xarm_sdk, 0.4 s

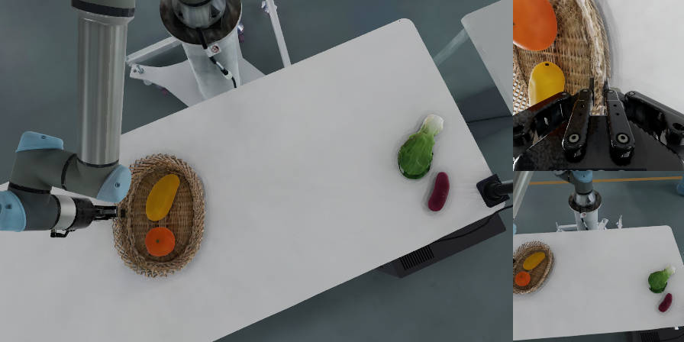R 615 -154 47, -4 39 -92, 11 -91 -39, 13. Camera 633 205 1073, -15 -1 -99, -6 100 0
arm.set_servo_cartesian([615.4, -153.5, 47.2, -157.0, -0.2, 6.5])
arm.set_gripper_position(123)

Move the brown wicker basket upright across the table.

arm.set_servo_cartesian([613.2, -142.6, 65.6, -157.0, -0.2, 6.5])
arm.set_gripper_position(0)
